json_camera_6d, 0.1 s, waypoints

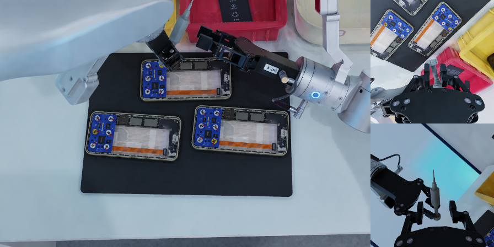R 34 -120 754, -93 -36 -12, 4 -41 91, 43. L -30 -101 755, 15 16 98, -63 -75 22, 16. Camera 861, -8 -32 -94
{"right": {"position": [0.034, -0.120, 0.754], "rotation": [0.371, -0.840, -0.396, 0.043, -0.410, 0.911], "gripper": 0.043}, "left": {"position": [-0.030, -0.101, 0.755], "rotation": [-0.765, 0.644, 0.011, -0.627, -0.748, 0.219], "gripper": 0.016}}

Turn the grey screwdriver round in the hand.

{"right": {"position": [-0.001, -0.133, 0.748], "rotation": [0.375, -0.827, -0.418, 0.048, -0.433, 0.900], "gripper": 0.036}, "left": {"position": [-0.031, -0.101, 0.755], "rotation": [-0.765, 0.644, 0.014, -0.627, -0.749, 0.214], "gripper": 0.000}}
